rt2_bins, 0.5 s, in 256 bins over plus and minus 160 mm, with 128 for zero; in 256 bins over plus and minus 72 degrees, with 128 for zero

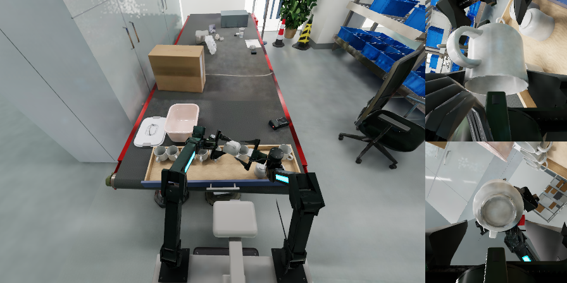R 467 -65 244, 45 89 3, -75 39 -54, 88. L 502 -7 231, 18 -91 -38, -42 28 -87, 74. Camera -66 53 959, 64 3 -77, 1 -100 -3

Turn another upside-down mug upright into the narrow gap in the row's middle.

0 119 81 115 121 166 87 1 153 124 116 173 82 106 160
